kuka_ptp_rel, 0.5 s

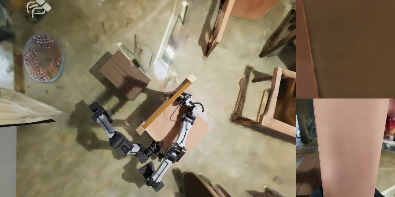R joints 22 157 127 36 -71 5, 529 73 516, -5 100 4, 100 5 2, 28. L joints -82 148 77 76 -83 96, 232 -137 399, 100 2 1, 1 2 -100, 81. Camera 289 88 1667, 5 6 -100, 77 -63 0

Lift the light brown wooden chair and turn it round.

R: PTP_REL {A1 0.97, A2 -0.87, A3 1.11, A4 2.04, A5 -0.07, A6 -1.53}
R: GRIP(43.2)
L: PTP_REL {A1 0.19, A2 0.30, A3 -0.75, A4 -0.64, A5 1.12, A6 -1.63}
L: GRIP(95.9)
